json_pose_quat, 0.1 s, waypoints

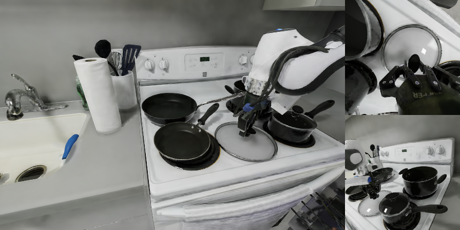R 471 111 33, 1 -1 -100, -20 98 -1, 44. Camera 200 584 400, 74 -40 -53, -48 -88 0
{"arm": {"position": [0.471, 0.111, 0.033], "rotation": [0.003, -0.102, 0.995, -0.003], "gripper": 0.044}}

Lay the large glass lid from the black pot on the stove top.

{"arm": {"position": [0.471, 0.111, 0.043], "rotation": [0.000, -0.100, 0.995, 0.001], "gripper": 0.089}}
